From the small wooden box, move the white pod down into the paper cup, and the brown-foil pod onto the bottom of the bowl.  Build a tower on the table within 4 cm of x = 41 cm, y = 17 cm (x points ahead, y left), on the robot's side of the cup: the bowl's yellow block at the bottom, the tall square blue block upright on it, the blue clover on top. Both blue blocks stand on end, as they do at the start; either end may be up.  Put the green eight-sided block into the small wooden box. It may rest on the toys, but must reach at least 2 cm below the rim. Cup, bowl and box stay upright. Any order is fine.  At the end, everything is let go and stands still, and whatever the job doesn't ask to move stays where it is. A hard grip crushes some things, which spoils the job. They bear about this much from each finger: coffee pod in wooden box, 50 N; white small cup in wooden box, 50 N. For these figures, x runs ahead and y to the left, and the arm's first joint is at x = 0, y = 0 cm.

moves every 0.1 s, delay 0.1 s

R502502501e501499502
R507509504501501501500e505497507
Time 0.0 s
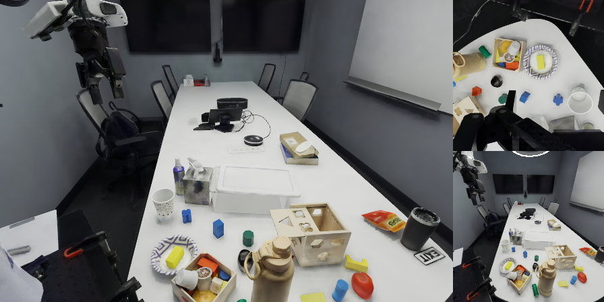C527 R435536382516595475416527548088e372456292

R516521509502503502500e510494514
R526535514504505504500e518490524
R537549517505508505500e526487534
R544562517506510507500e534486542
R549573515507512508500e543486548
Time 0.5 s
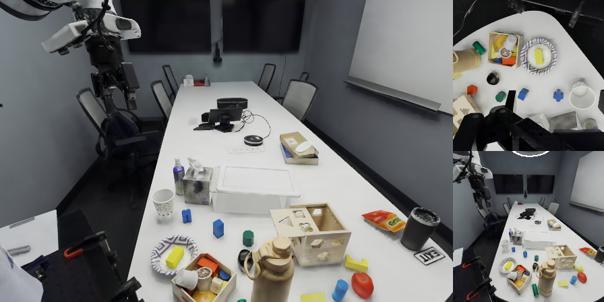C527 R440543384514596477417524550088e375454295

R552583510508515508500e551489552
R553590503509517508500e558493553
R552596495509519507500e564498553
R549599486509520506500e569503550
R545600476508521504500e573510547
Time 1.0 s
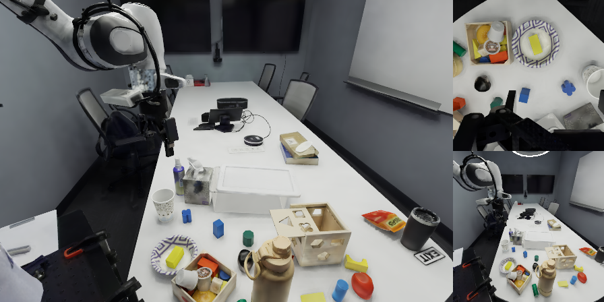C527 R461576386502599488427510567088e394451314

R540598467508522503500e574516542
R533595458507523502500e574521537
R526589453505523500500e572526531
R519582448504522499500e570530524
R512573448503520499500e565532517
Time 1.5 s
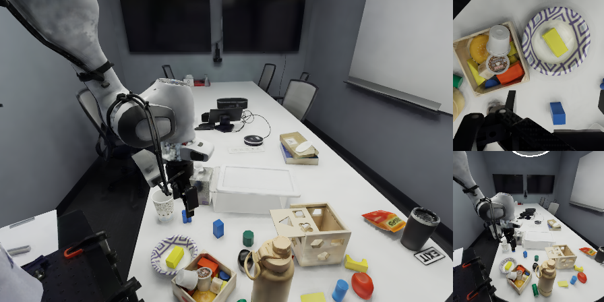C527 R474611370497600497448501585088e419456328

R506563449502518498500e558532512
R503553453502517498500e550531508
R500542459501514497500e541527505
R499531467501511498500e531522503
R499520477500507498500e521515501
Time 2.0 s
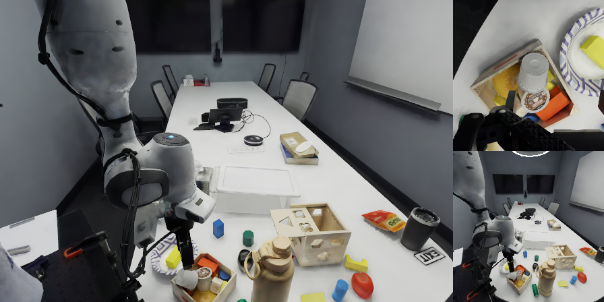C527 R475632353498600499466500594088e438466332

R501510488500504498500e511509500
R503503495
R503500498
R503499499
R502499499
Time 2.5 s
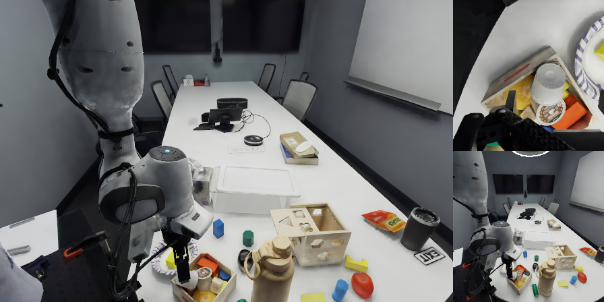C527 R475637348499600499471500596088e443470333

R502499499
R502499498
hold
hold
hold
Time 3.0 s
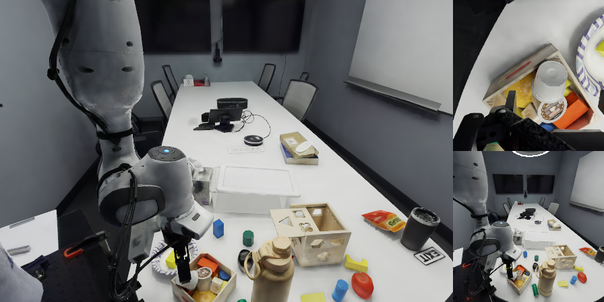C527 R476637347500600499472501596088e444470333

hold
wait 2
R500508500500501500473
R500514500500502500473
R499516500500502500476
R500519500500501501486
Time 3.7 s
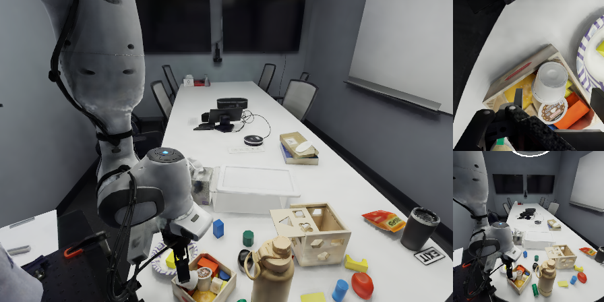C527 R475638347500600500472500596075e444471333

R502518501
R505517502
R506516502
R506515502
R506515502
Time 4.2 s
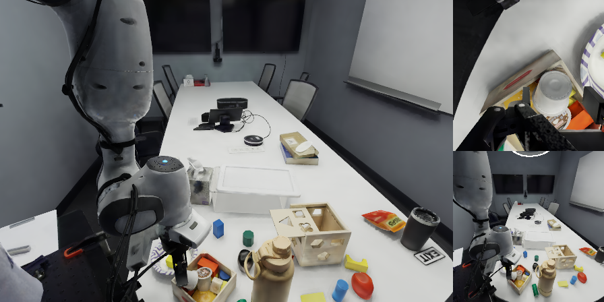C527 R474642347499600500473500596060e448475335

R505515502
R505512502
R505509502
R506506502
R506504502
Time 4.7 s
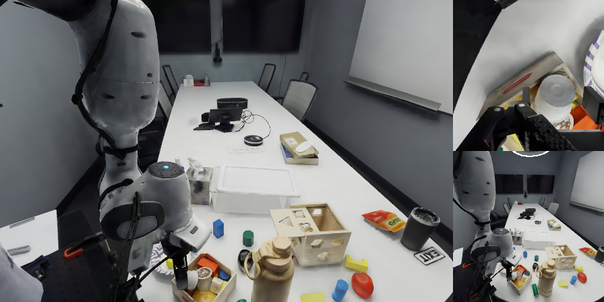C527 R474646347499600500473500596060e451478336

R505503502
R502502501
R500502500
hold
hold
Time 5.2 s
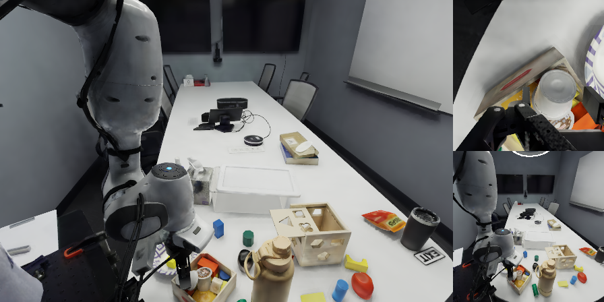C527 R475647347499600500473500596060e452479336

hold
hold
hold
R500499500500501500460
R500499500500500500460
R500499500500500500460
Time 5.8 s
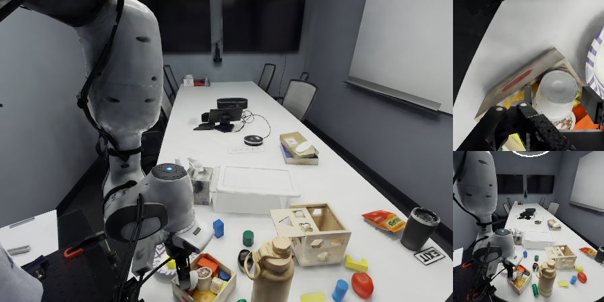C527 R475647347499600500473500596052e452479336

R499499500500500500460
R499499500500500500463
R499499501500500500464
R499499501500500500464
hold
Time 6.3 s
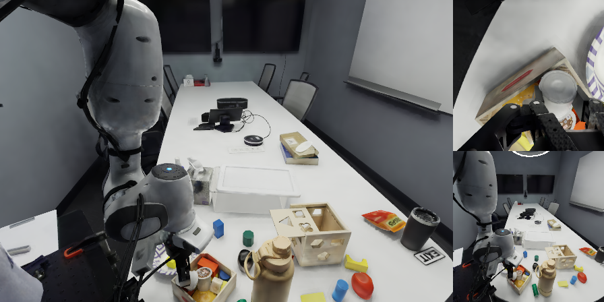C527 R475647347499600500474500596037e451479336

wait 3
R500493500
R500487500
R499475500
R498464499
R493457507
R488453515
R481459526
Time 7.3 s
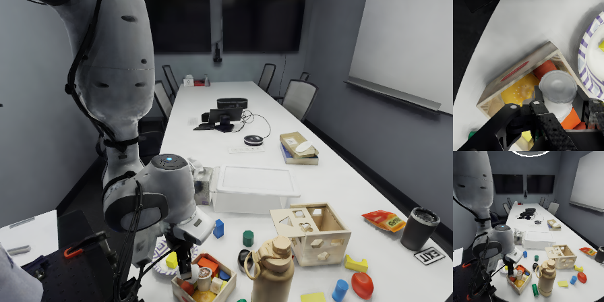C527 R477642348500600500473500596037e448475335

R476465534
R473474539
R473480540
R474485539
R476487538
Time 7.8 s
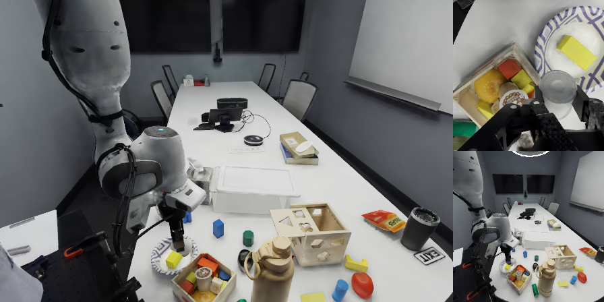C527 R470631363500600501473500596037e434466337

R477488538
R479488539
R481487540
R482487540
R483487539
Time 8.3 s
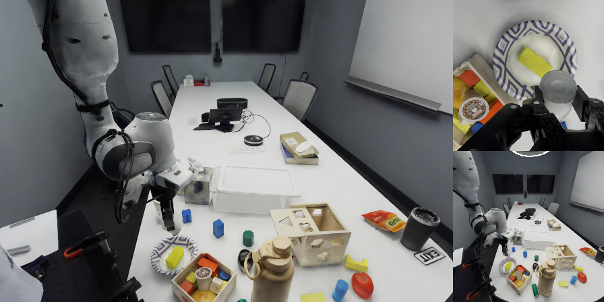C527 R460628379500600501472499596037e426464343

R484488539
R484488539
R484489540
R485489540
R485490541
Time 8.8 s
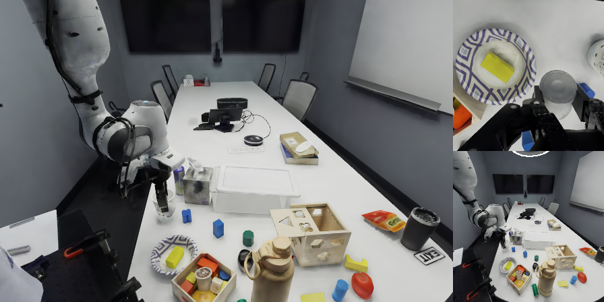C527 R453625394500600501473499596036e420463347

R486491541
R487493541
R493496528
R495500525
R496503523
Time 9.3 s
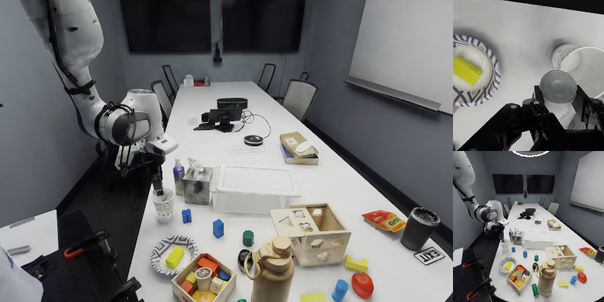C527 R445620410499600502473498596036e415463350

R496505523
R498506518
R499508516
R500509513
R501510512
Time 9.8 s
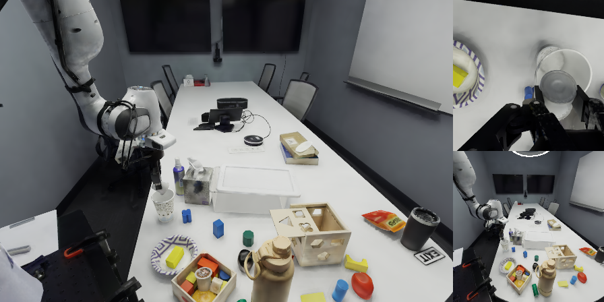C527 R442620417499600502473498596036e414465352

R501510511
R501510510
R501509509
R501509509
R501508508
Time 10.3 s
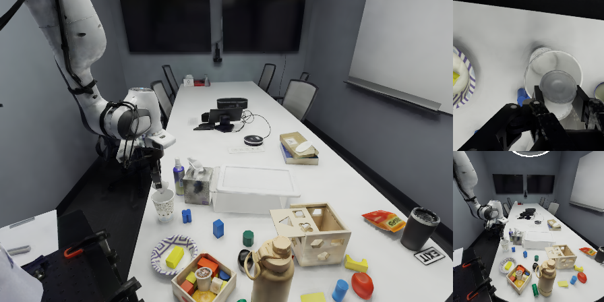C527 R441622421499600502473498596036e414467356

R502507506
R503506503
R504505502
R504505501
R504504500
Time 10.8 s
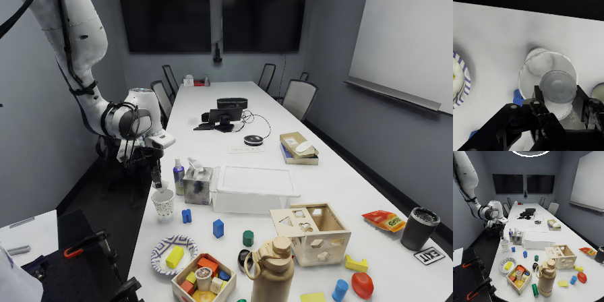C527 R440623423499600502474498596036e414468357

R504504500
R504504500
R504503500
R502502500
hold
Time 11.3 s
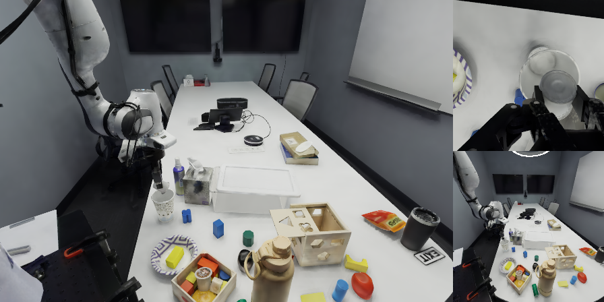C527 R441624423499600500474500596036e414468358

hold
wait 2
R499508500
R499518500
R499528500
R500536502
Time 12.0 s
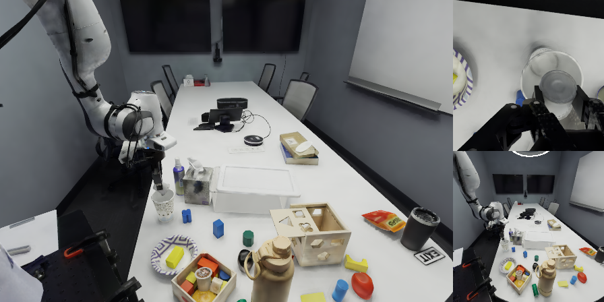C527 R441626423499600498474502596036e414470360

R501530504
R501529506
R501525507503500499490
R501522507503500499490
R501518507503500499490
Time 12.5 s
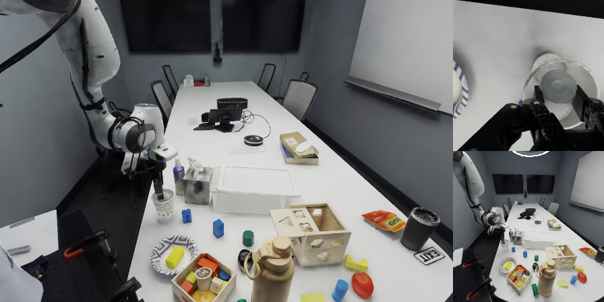C527 R441636422499600497473503596036e417476366

R501516506503500499490
R501513506504500499490
R501512506504500499490
R500510505503500499490
R500510505503500499490
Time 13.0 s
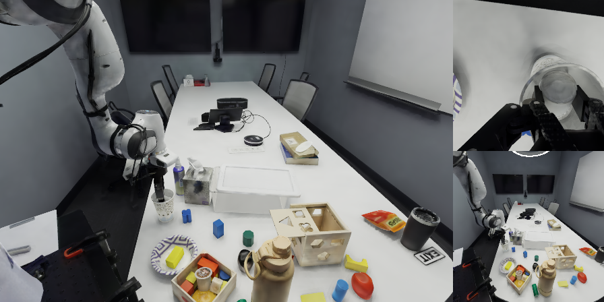C527 R441641422499600497473503596036e418480369

R500511505503500499490
R500510505503500499490
R501508505503500499490
R501505505503500499490
R501503505503500499490
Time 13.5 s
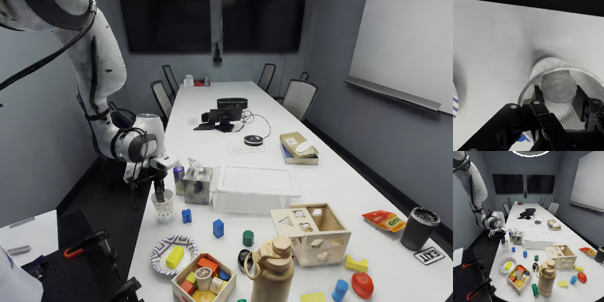C527 R440644422499600497473503596036e418482371

R501501505503500499490
R501501504503500499490
R500501503
hold
hold
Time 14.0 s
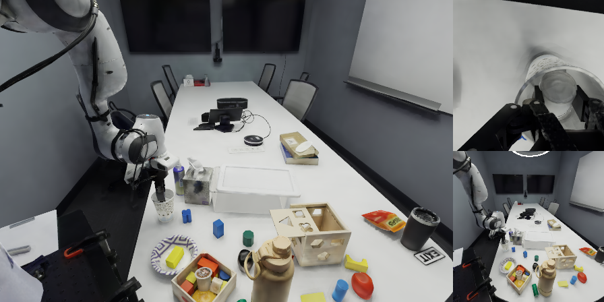C527 R441644424500600499473501596036e419483371

hold
R499499499
R499499498
R499499498
R499499498
R499499499
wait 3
R499499499500500501514
R499499499500500501506
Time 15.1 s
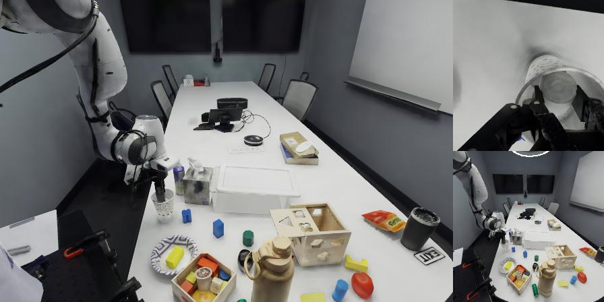C527 R441645423500600499473501596036e419483371

R500498500500501501506
R501498500
R501498499
hold
hold
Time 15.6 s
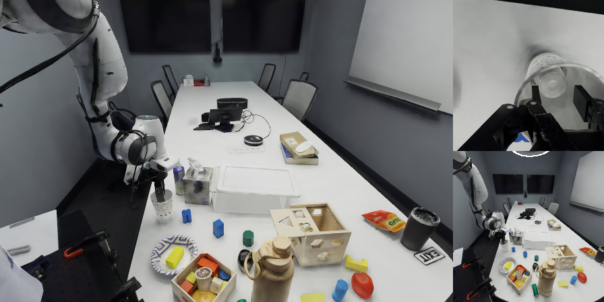C527 R441645423500600499474501596042e419483371

hold
hold
hold
hold
hold
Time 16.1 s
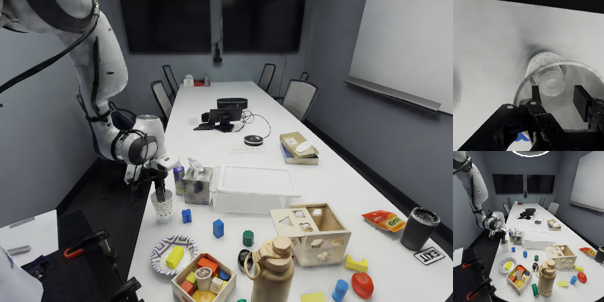C527 R441644423499600500474500597042e419482371

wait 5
R500495500
R500489500
R500484500
R500480500
R499479499
R499478498
R499474497
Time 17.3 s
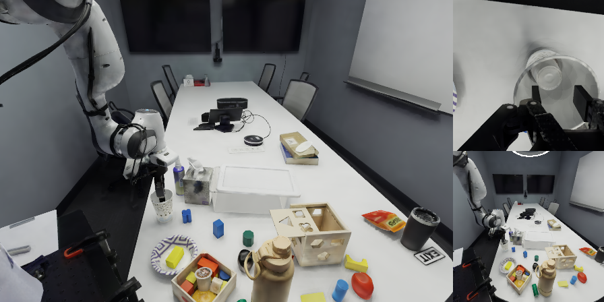C527 R441639424499600500474500597042e418479368

R500469497
R505470487501494499500
R510472476503488498500
R515484464503483498500
R520495458504480497500
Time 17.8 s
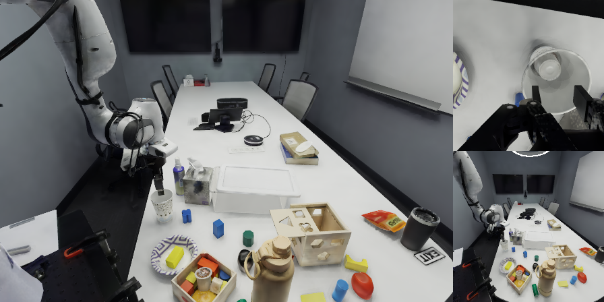C527 R442629421499600500469500595042e417472361

R521504458506479496500
R520511459507478496500
R517514461507478496500
R516515463506477496500
R515517465506477495506
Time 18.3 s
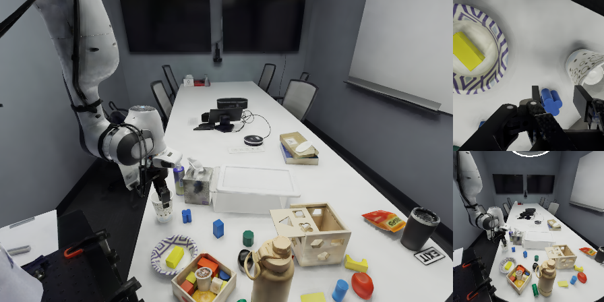C527 R449630405502600504448497586042e422469354

R514519467506477495506
R514523466506477495506
R515526466506477495500
R515528465506478495500
R515530466506478495500
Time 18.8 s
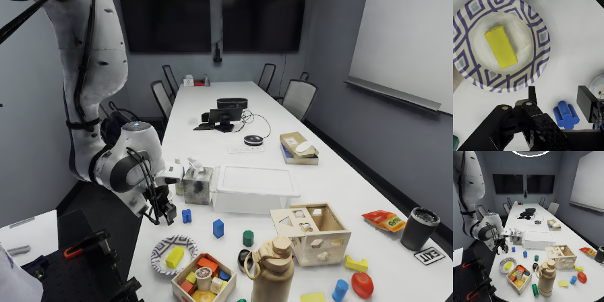C527 R453635390505599510427496568049e430471352

R511524478505484496500
R510523481505485496500
R509522484505485496500
R509521484504485496500
R507518488504489497500
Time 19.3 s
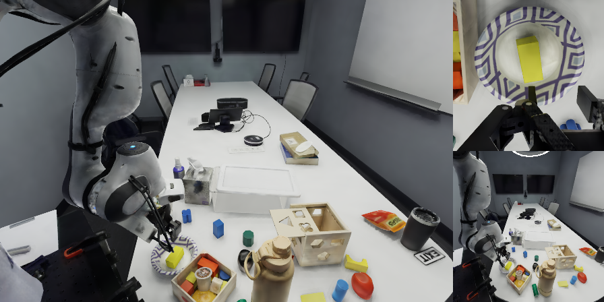C527 R457642378507599515414498550049e439479355

R507518491503491497500
R507517495504492498500
R507517497503493498500e519524504
R508517498503494498500
R509517499504495498500
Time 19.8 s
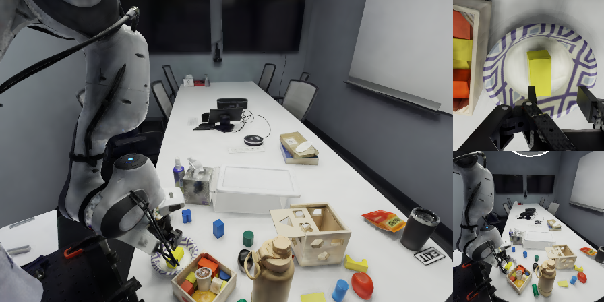C527 R458646373507598517409499542049e443485356

R509516500504495498500
R508517501504496498500
R507516502503496498500
R507514504503497498500
R507511505503497498500e512516501
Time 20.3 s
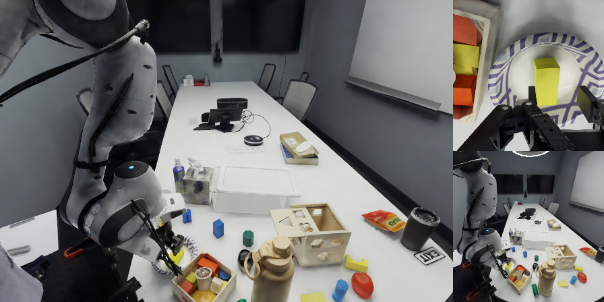C527 R459649371507598518408499539049e447488356

R506509506503498498500
R506508506503499498500
R506507505503499498500
R505507505503499498500
R504507504503499499500
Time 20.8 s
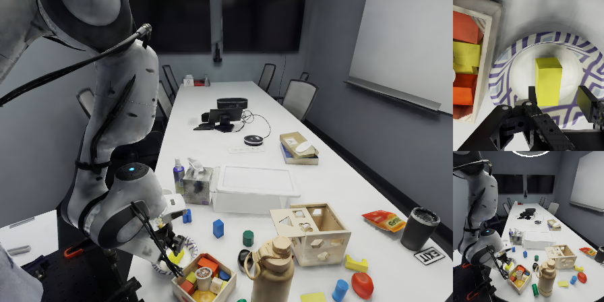C527 R460650371508598519407500538049e448490356

R503506503
R503504502
R502501502
R501498503
R500496503
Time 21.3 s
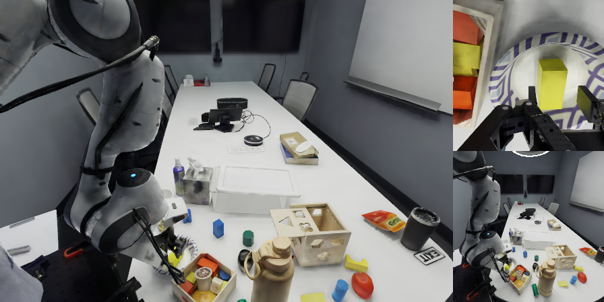C527 R460653372508598520407500537049e451493355

R500496502
R501496501
R501497500
R500497500
R500497499e496497503
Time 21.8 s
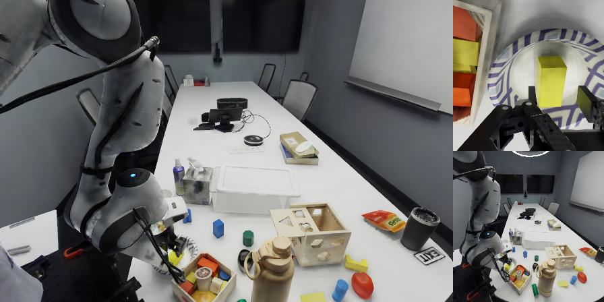C527 R460653372508597521407500537049e451493356

R500497499
R500498499
R499498498
R499498498
R499499498e496497503
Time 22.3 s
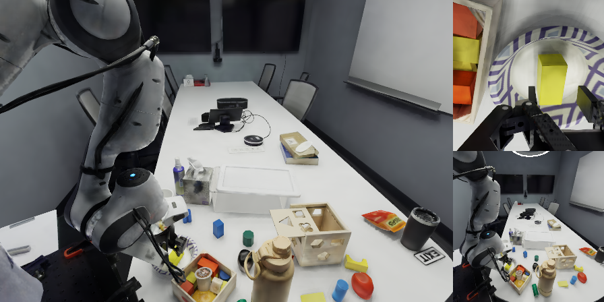C527 R461652373508597522407500537049e451493355

R498499497e496498503
R497500497
R497500497
R497500498
hold
